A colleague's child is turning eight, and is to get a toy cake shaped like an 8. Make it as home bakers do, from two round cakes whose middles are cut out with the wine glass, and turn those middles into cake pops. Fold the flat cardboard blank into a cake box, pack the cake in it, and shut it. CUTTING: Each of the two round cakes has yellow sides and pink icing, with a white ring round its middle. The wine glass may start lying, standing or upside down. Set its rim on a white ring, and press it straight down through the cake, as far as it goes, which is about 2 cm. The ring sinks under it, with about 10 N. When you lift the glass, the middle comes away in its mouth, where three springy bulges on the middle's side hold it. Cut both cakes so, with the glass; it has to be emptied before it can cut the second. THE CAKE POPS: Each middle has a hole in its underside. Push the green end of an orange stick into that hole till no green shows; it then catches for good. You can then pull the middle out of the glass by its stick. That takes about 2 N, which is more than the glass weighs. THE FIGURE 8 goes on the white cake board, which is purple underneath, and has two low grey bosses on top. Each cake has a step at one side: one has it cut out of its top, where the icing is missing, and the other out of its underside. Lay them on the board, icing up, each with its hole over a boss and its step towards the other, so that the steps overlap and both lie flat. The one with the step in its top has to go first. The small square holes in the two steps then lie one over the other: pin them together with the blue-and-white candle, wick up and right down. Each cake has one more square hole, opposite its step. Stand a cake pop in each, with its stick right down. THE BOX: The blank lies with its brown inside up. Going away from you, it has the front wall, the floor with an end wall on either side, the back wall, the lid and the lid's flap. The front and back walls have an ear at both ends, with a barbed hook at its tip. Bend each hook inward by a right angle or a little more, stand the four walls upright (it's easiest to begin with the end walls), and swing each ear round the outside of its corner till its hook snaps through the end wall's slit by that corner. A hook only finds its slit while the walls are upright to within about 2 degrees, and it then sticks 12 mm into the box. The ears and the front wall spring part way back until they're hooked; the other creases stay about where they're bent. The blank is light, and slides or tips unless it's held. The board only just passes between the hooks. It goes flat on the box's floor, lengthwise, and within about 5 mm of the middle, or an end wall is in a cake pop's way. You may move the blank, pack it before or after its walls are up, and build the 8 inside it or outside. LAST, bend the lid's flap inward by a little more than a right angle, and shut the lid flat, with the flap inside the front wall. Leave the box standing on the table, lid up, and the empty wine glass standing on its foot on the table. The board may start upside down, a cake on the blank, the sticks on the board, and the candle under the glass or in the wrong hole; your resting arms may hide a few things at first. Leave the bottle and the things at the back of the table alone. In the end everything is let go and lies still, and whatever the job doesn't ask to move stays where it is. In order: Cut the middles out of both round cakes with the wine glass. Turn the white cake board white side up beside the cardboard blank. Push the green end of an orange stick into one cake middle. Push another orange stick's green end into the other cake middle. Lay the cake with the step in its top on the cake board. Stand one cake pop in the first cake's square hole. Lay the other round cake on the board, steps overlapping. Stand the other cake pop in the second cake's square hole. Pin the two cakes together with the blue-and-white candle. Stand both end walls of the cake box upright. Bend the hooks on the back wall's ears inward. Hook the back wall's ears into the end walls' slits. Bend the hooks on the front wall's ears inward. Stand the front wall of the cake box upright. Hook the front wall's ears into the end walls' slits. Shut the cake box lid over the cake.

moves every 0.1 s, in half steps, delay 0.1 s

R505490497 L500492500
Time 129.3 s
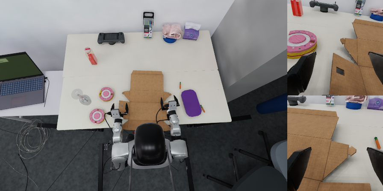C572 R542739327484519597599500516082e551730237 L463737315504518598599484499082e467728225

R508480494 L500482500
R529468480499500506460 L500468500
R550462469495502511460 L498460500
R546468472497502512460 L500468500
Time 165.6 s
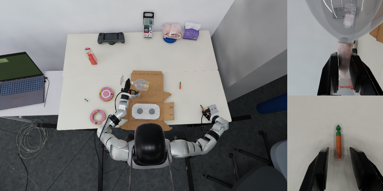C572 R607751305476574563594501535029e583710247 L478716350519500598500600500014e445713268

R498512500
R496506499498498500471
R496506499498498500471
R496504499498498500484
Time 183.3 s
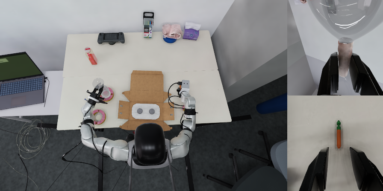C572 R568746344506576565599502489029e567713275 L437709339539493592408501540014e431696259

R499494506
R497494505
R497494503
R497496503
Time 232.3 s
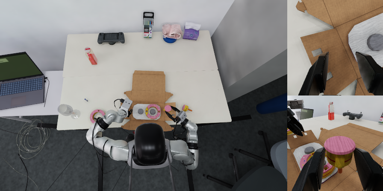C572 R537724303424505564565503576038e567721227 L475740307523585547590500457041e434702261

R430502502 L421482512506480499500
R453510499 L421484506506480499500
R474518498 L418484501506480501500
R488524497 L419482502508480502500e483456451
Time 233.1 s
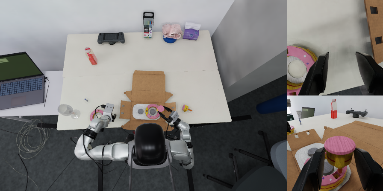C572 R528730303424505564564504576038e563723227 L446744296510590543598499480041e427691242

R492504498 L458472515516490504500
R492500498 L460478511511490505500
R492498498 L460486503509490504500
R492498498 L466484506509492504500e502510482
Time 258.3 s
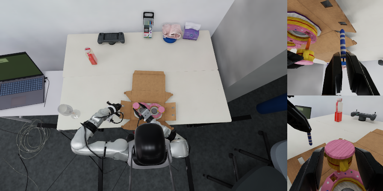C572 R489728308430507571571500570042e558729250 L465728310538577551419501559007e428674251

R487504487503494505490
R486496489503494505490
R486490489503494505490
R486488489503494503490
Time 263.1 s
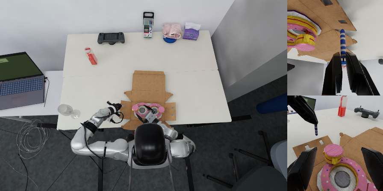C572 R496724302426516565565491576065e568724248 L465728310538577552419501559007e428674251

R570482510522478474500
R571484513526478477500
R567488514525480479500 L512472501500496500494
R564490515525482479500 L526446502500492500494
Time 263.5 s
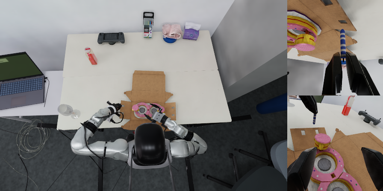C572 R508723302420522556550472582065e580713248 L465727310538576552419500559007e428674251

R552488516522486485500 L531442499499492498494
R554490517523488483500 L549462491497492497494
R556492517523486483500 L568476489497492497494
R554494515521488482500 L571482488497494497494
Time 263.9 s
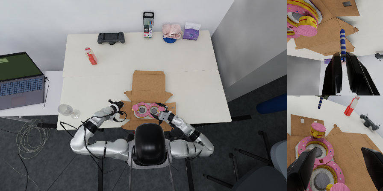C572 R517723303417525550537458583065e585705245 L471719311535576555416499554007e429673253

R556492517521488482500 L569490487499492498494
R558494516523486481500 L571496488499490498494
R556494515521488480500 L573498488499492498494
R558494516521488480500 L570498490499490498494
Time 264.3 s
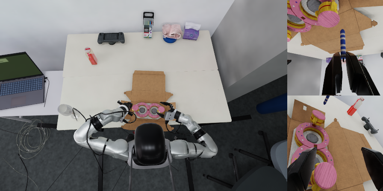C572 R525723304415529544524447581065e587701244 L484717309534575556414500551007e431676262

R562494517522488478500 L571502488498488500494
R558494518521488482500 L566502489499490498494
R560492516521488480500 L564506490500490500494
R562492517523486481500 L566510491500488500494
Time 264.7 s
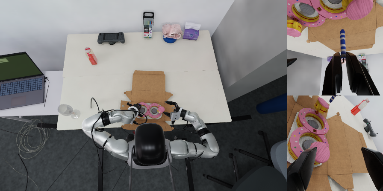C572 R534724305415535539510437577065e587699245 L497717308531575558412501547007e438680274

R558492516521488480500 L566510489500490500494
R559490518523488481500 L546530494500488500494
R558492516521490482500 L531546499502488500494
R558490518521490482500 L526552502504490501494
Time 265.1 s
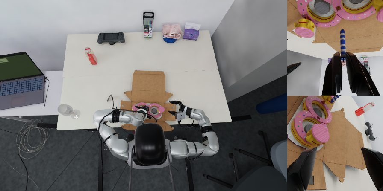C572 R542725306415540534494429570065e587699247 L508721305530576558410502543007e447686283

R542492512515496489500 L518532504506494501494
R538494511512496491500 L507520504506496501494
R538494511512496491500 L501514502e503494503
R540490513515494489500 L504514501e503492503
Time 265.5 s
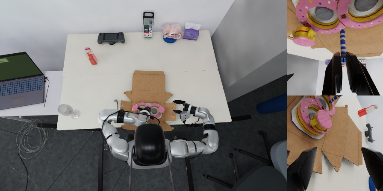C572 R549725307416545532484424563065e587699250 L510727305526575561408501538007e451692285

R537490511512496491500 L502514500
R531490509510498494500 L504512499
R526488510509500498500 L504508499
R518486510506502499500 L504510499
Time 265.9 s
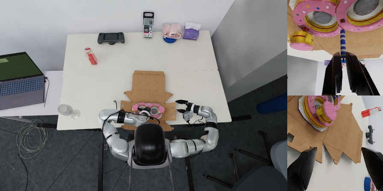C572 R553726308418549530475423558065e586699254 L510729306525575561407501538007e452692285

R512486511506504501500 L504512499
R508486510503506503500 L504516499
R508484510505506503500 L504512499
R508484510505506503500 L504506499e503492503
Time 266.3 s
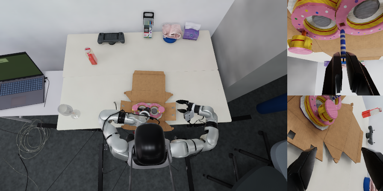C572 R554726307418549529475422558065e586699254 L510732306525575561407501538007e452693285

R510484511506506501500 L506500499e503488505
R508488510 L504498499
R507492506 L505500497
R503496505 L505498497
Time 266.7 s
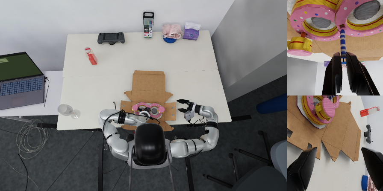C572 R555724308418548532476421557065e586699254 L510732306525575561407500537007e452693285

R501496502 L505498497
L502498499
hold
hold
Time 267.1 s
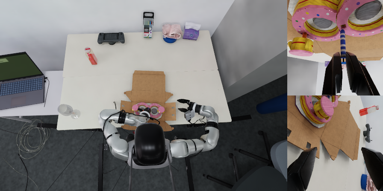C572 R555724309418547533477421557065e586699254 L510732305526575561408500538007e452692285

hold
hold
R503506515490508489487 L499502504
R505514530480516481487 L497504505
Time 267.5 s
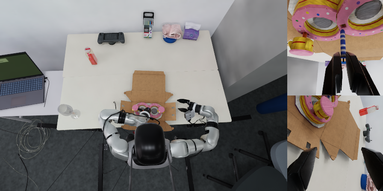C572 R555724309419548533477421557063e587698254 L510732305526575561408500539007e452692285

R503526538472522471492 L497506505
R502536535470524470500 L495508503
R497542514468524468500 L498510500
R493546494470524468500 L498512500
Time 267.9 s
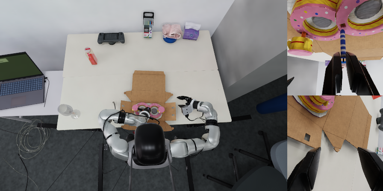C572 R556727315431564535474434571053e587694255 L510733306526574562408501539007e452692285

R491544475470524468500 L500516500
R489540467472524469500 L500518500
R488530462472524469500 L500522500
R487526460472526471500 L498524500
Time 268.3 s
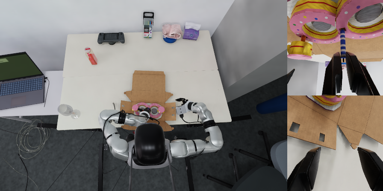C572 R555734311450581530475453585053e589688253 L510735306526574562408500539007e452694285

R487522458472526471500 L498526500500500500494
R492522455472526471500 L499532498
R495520452470526468500 L500528500
R498520448470526468500 L500528500
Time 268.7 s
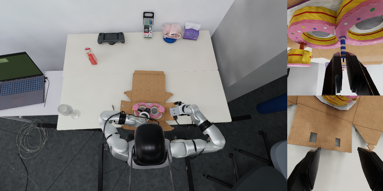C572 R553736304469592523482470594053e588684254 L510739306527574562408500539007e452696284

R498522446468526468500 L498518500
R501522445469526466500 L498510500
R501522445469528466500 L498508500498500501520
R503522443469528466500 L498508500498500501520
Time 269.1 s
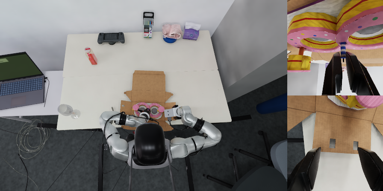C572 R550738296489599508493491599053e586687262 L510741306527574562408500539011e452698283

R508518459482476473500 L499506498498500501515
R510514476492422484500 L499504496
R507508489497382493500 L496492491
R492504500500368500500 L493478484
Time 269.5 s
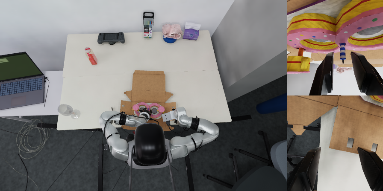C572 R552739290501600499473501596053e585686266 L510741306527574562408500539026e452697284

R491502502502366500500 L495466485
R496504499500366500500 L499458487
R500504500500366498500 L497446487
R502504500502368499500 L495434486
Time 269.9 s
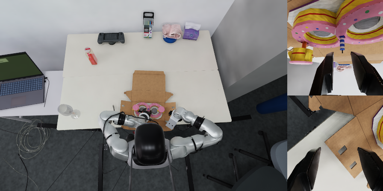C572 R551739291499600499414500551053e586682263 L509736304527574562408500540026e451694284

R502504499500412498500 L475432482485494503500
R507504497501456496500 L457438480472486506500
R504504499501488496500 L434458474461482507527e455420471
R502504500 L427478469459484507527e446432457
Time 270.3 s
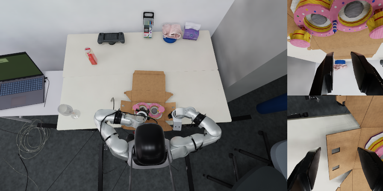C572 R551739291499600499400499507053e586683264 L504724303521579557406501534031e447685283

R502504500 L443492472468488505515
R504504501 L447506471468490505500
Re497492503 L438512475466488504500
Re497490503 L444510483472488504500
